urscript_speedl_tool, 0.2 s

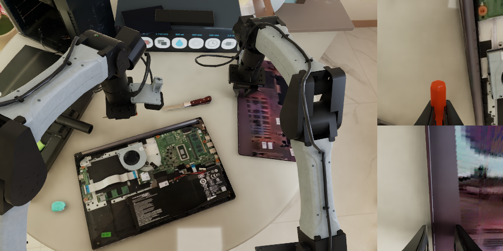R 199 698 498, 0 100 -5, 100 0 -8, 24. L -129 628 373, 3 100 6, 16 5 -99, 9. Camera 713, 5 88 48, 100 -5 0

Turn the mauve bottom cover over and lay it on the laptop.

speedl(in_tool([-0.003, 0.000, 0.000, 0.00, -0.01, 0.00]), a=5) # right
rq_move(196) # right
speedl(in_tool([0.035, -0.144, 0.105, -0.05, -0.03, -0.32]), a=5) # left
rq_move(255) # left
